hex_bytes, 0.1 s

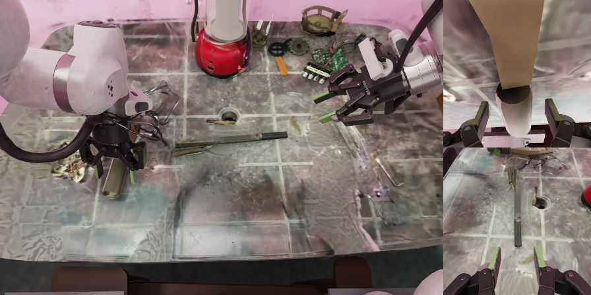R 232 594 373, -80 59 -10, -13 0 99, 48. L -236 695 245, -8 86 -51, 99 2 -13, 76. Camera 715, 1 91 42, 100 -1 0

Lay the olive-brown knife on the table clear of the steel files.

7FD8047FE8008008007927DF8027BD800800800297
